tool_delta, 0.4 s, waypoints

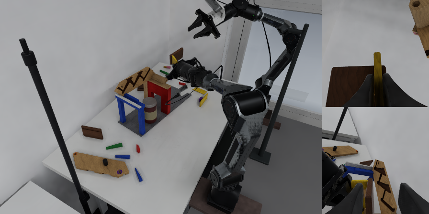R 134 343 907, -84 32 -44, -55 -48 68, 33. L 66 486 891, -29 29 91, -84 39 -39, 7. Camera 775, 0 63 78, 100 0 0

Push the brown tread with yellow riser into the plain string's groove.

R527510497496501477499 L443496471513487495493
